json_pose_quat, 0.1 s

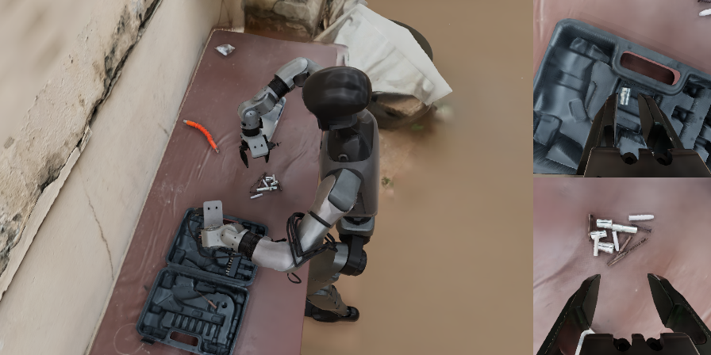R 244 -88 57, -19 31 -93, 89 46 -3, 56. L 305 162 34, 14 -49 -86, -96 -29 2, 23. Camera 73 674 1119, 10 -55 -83, -98 -19 1
{"right": {"position": [0.244, -0.088, 0.057], "rotation": [0.164, -0.513, -0.838, -0.083], "gripper": 0.056}, "left": {"position": [0.305, 0.162, 0.034], "rotation": [0.164, 0.776, -0.571, 0.209], "gripper": 0.023}}

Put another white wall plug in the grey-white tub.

{"right": {"position": [0.243, -0.064, 0.058], "rotation": [0.176, -0.513, -0.834, -0.100]}, "left": {"position": [0.303, 0.170, 0.051], "rotation": [0.158, 0.779, -0.571, 0.208], "gripper": 0.022}}
